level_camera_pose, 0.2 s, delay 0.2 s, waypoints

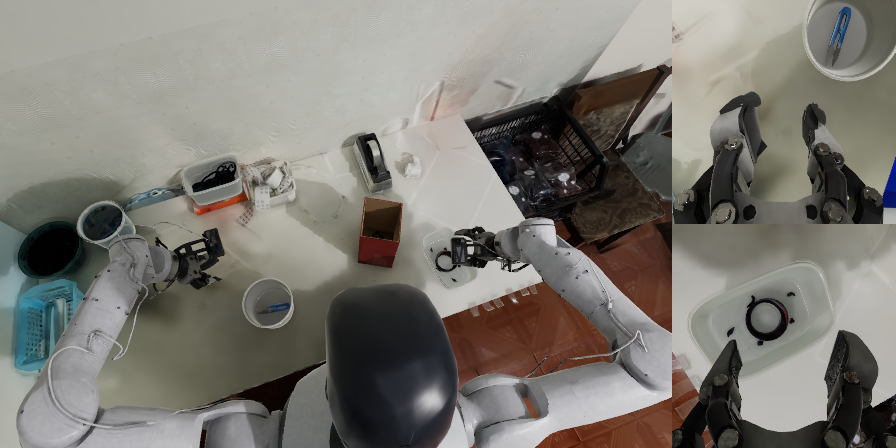R 344 1054 413, -49 84 25, -2 -30 95, 81. L -342 996 327, 43 88 19, 41 0 -91, 35. Camera 1188, -1 91 42, 100 1 0
R586763353451584525498470595081 L415749332543588519541500409035

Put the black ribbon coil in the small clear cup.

R584772354483599503475493596081 L414749332543588519541500409036
